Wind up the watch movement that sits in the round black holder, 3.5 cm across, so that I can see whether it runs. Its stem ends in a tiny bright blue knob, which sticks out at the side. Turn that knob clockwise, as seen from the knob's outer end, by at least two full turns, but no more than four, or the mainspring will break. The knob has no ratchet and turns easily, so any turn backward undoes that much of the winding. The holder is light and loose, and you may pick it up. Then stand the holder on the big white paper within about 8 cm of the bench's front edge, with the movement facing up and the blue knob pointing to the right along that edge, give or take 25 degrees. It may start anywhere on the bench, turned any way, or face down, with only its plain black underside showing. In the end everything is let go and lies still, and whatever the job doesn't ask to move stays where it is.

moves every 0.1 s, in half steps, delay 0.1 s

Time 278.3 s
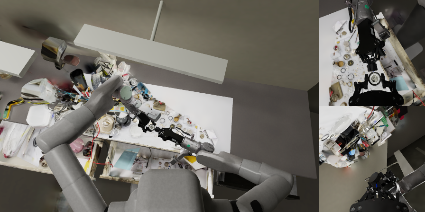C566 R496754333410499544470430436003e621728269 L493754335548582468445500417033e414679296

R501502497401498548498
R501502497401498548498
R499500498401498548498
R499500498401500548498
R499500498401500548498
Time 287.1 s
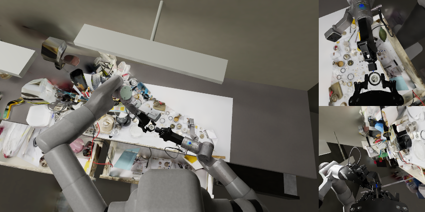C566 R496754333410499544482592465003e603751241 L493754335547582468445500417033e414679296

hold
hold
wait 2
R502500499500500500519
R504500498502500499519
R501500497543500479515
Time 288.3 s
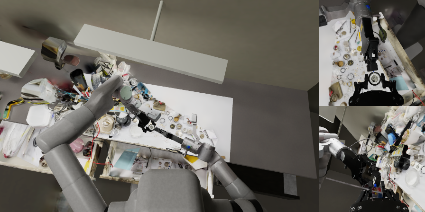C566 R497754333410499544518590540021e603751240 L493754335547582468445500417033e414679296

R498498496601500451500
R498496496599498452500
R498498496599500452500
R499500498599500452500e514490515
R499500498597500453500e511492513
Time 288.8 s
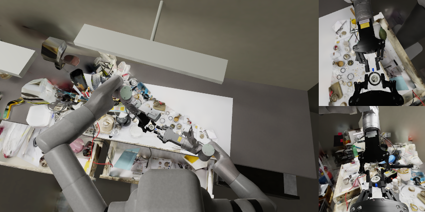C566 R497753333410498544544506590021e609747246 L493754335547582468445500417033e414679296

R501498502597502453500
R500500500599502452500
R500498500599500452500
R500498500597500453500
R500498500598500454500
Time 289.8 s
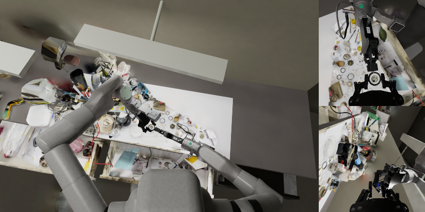C566 R497755333410499544481410461021e615741252 L493754335547582468445500417033e414679296

R496494497599498452500
R496494497599498452500
R497496499600500453500
R497496499557500475492
R499500498513498494492
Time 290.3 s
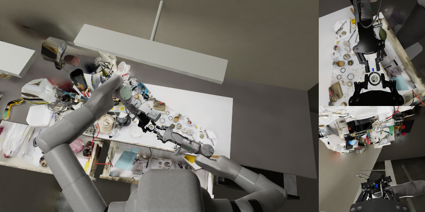C566 R496754333410498544457484411020e617738257 L493754335547582468445500417033e414679296

R499500498499498498488
R499502498499500498490e508486516
R499500498457500521492e504492509
R499498498416498541500
R499498498403498547500
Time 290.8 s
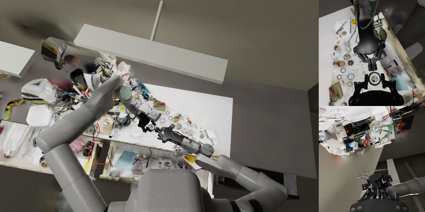C566 R496754333410499544460463416003e618737258 L493754335548582469445500417033e414679296

R499500498401498548500
R500500500401498548498
R500500500401500548498
R500500500401500548498
R500500500401500548498
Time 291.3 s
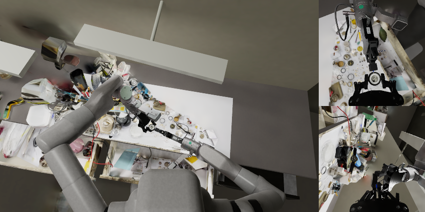C566 R496754333410499543495401486003e616740254 L493754335548582469445500417033e414679296

R500502500401498548498
R500502500400498547498
R498502501400498547498
R500502500402498546498
R500502500403498547498
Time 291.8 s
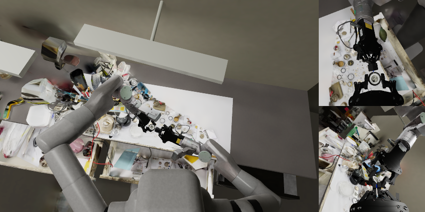C566 R496753333410498543534437570003e613743250 L493754335548582469445500417033e414679296

R499504498400498547498
R499504498400498547498
R499502498400498547498
R499502498400498547498
R498502496400498547498
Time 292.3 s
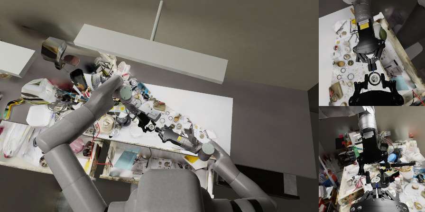C566 R496753333410498543540534585003e609747246 L493754335548582469445500417033e414679296

R498502496401498548498
R498502496399498549498
R498502496399498549498
R496500497401498548498
R497500499401500548498
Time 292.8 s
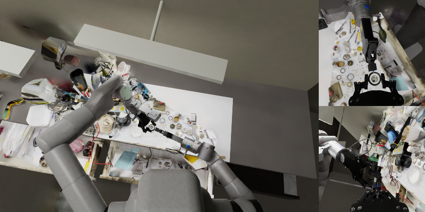C566 R497753333410499543507598516003e600752239 L493754334547582468445500417033e414679296

R497500499401500548498
R498498496445498529498
R499498498487498509498
hold
hold
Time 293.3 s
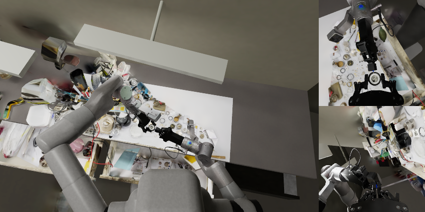C566 R497754333410499544482592465003e594755235 L493754334547582468445500417033e414679296

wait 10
R499500498500500500524
R501500497500500500524
R512498492500500500518
R522500487e498498474 L503498496e509478500
R538502486514502493500e504494467 L503498496e511472499
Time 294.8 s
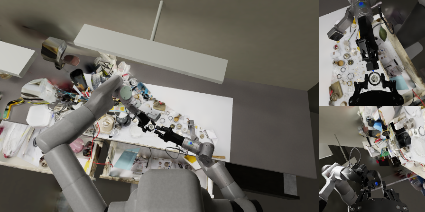C566 R499753332410499543482592465026e596754234 L493754335548582468445500416033e414678296

R546502484527502487500
R560502486531500485500 L501522497500492500490
R571506490530502483500 L502546495499486498490
R547508495517502489500 L496538491497490499490
R545506496515500490500 L496546491498490501490e499498498
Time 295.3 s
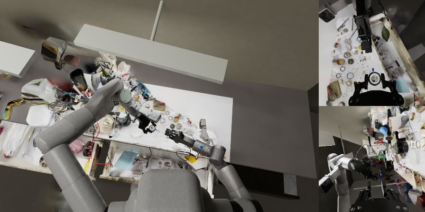C566 R511753330410498544492599487026e601751228 L493759334549582471449500414033e414678296

R559504498523500489500 L497562495500486500490e498504501
R556508501519502489500 L495556489498490501490
R551510500516502488500 L496558491497490499490
R554506500522502487500 L497566495499486498490
R553506503519502489500 L493568490498486501490
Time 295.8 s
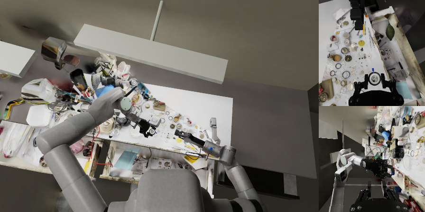C566 R524753329410498543502600508026e606747226 L493774334553582478459501409033e413682296

R546506502519500489500 L495564489496488502490
R539506503521500488500 L497560495497488499490
R533506504517502489500 L497558495497488499490e495536498
R521506501510502493500 L496536495498492501490e495526498
R509504500 L498526496
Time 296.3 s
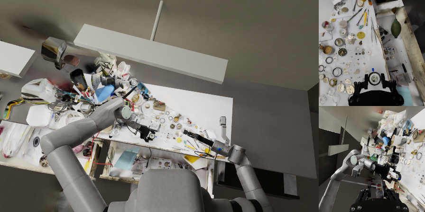C566 R532753330410498543509597523026e610744225 L492786333553583482467500406033e412689296

R503504501 L500524500
L499528498
L499524498
L498520496
L499512498
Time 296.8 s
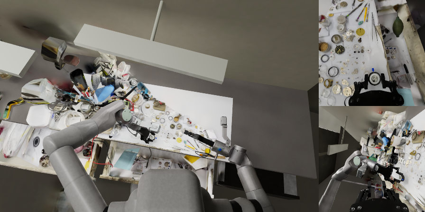C566 R533754330410499544510597523026e611743225 L492792333554582482468500405033e412693297

L499512498
L499514498
L499512498
L499510498
L499508498
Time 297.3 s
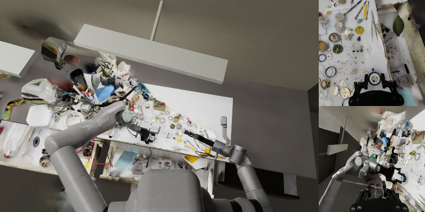C566 R533754330410499544510597523026e611743225 L492794333554582482468500405033e413694297

L499508498
L499506498
hold
hold
hold
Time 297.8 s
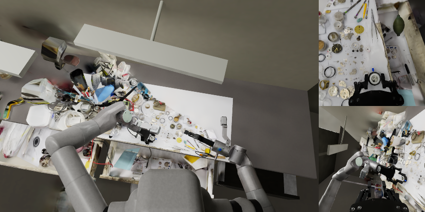C566 R533754330410499544510597523026e611743225 L492795333554582482468500405033e413695297

hold
hold
hold
L498500501500500500520
L498500501500500500520
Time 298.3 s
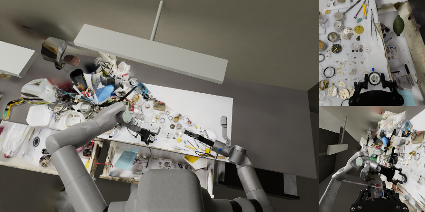C566 R533754330410499544510597523026e611743225 L492796332554582482468500405034e414694298

L501498502500500500515
hold
hold
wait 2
L498478501
L496456502
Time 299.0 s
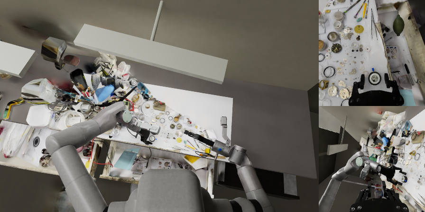C566 R533754330410499544510597523026e611743225 L492795332554582482468500405051e413693297

L487436509
L478428511
L473436513
L473446513
L484470508e482496486
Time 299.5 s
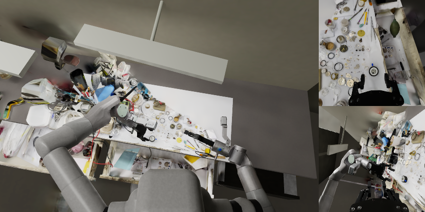C566 R533754330410499544510597523026e611743225 L487780334554582481468499405051e409687294

L495488504e490506494
hold
hold
hold
hold
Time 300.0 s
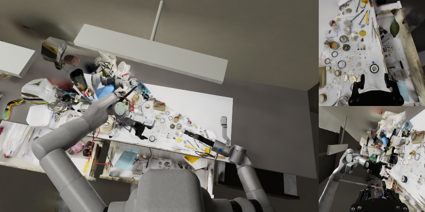C566 R533754330410499544510597523026e611743225 L487778335554582482468500405051e407686292

hold
hold
hold
hold
hold
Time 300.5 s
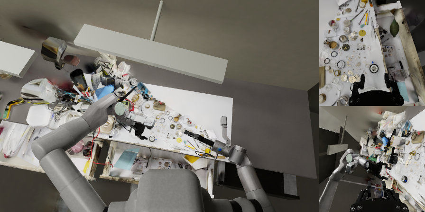C566 R533754330410499544510597523026e611743225 L487778334554582482468500405051e407686292

hold
hold
hold
hold
hold
